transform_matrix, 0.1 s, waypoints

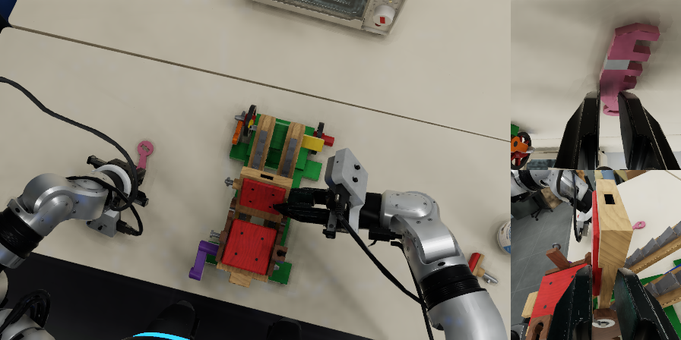R 278 -47 159, -7 97 -23, 91 -3 -42, 14. L 305 202 12, 49 -8 -87, 19 98 2, 13. Camera 143 -40 808, 25 6 -97, 23 -97 0
right matrix: 0.414 0.908 -0.068 0.278 0.234 -0.034 0.972 -0.047 0.880 -0.419 -0.226 0.159; gripper: 0.014
left matrix: -0.849 0.194 0.492 0.305 0.180 0.981 -0.078 0.202 -0.497 0.022 -0.867 0.012; gripper: 0.013

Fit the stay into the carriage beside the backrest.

right matrix: 0.416 0.906 -0.071 0.277 0.237 -0.032 0.971 -0.046 0.878 -0.421 -0.228 0.159; gripper: 0.000
left matrix: -0.848 0.199 0.491 0.305 0.181 0.980 -0.083 0.201 -0.497 0.018 -0.867 0.031; gripper: 0.000
